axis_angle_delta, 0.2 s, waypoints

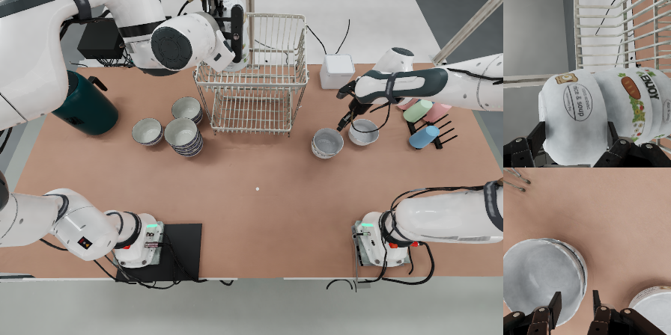R 450 -398 138, -14 15 -98, 64 -74 -20, 40. L 586 109 524, 88 -16 -45, -44 8 -89, 73. Camera -55 18 936, 36 1 -93, -1 -100 -2

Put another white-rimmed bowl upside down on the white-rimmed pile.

right position: -0.1 0.4 -1.8; rotation: 0.23 -0.94 -0.23 0.2; gripper: 4.0
left position: -0.1 0.0 -0.2; rotation: -0.05 -1.00 0.01 2.0; gripper: 3.3
